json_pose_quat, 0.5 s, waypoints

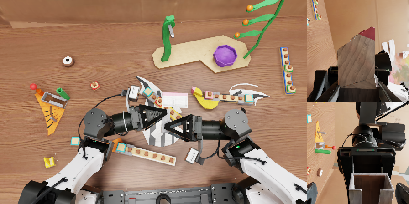R 199 -6 232, 12 99 -3, -14 4 99, 83. L 239 10 251, 15 -99 4, -15 2 99, 38. Camera 44 46 888, 34 -2 -94, -6 -100 0
{"right": {"position": [0.199, -0.006, 0.232], "rotation": [0.090, -0.009, 0.717, 0.692], "gripper": 0.083}, "left": {"position": [0.239, 0.010, 0.251], "rotation": [0.712, 0.693, 0.002, 0.108], "gripper": 0.038}}

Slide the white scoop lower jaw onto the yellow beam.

{"right": {"position": [0.203, -0.003, 0.244], "rotation": [0.100, -0.018, 0.709, 0.698], "gripper": 0.084}, "left": {"gripper": 0.000}}
